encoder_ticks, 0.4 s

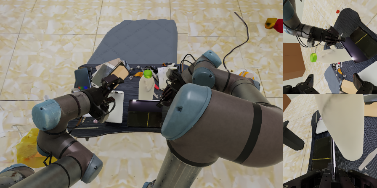R joints 72 -69 112 -101 -62 73, 461 -111 53, -30 59 -75, 93 -1 -38, 7. L joints 55 -102 150 -192 -96 -85, 430 64 231, 61 -54 -57, -43 38 -82, 87. Camera 31 -25 967, 46 0 -89, 4 -100 2
2866,1267,3321,895,1343,2874,7,2679,885,3750,-136,950,1078,87

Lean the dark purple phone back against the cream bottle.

2866,1267,3321,895,1343,2874,26,2679,885,3750,-136,950,1078,88
